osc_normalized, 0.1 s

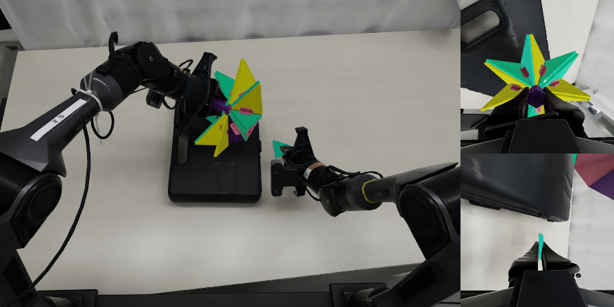R 351 -172 53, 74 27 -62, 63 7 77, 4. L 399 -6 179, 19 -59 -79, 82 -34 45, 26. Camera -4 2 762, 44 -5 -90, -3 -100 4

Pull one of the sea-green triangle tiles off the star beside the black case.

[-0.001, 0.003, 0.002, 0.003, -0.007, -0.001, 1.00, 0.000, 0.000, 0.000, 0.006, -0.011, -0.014, 1.00]
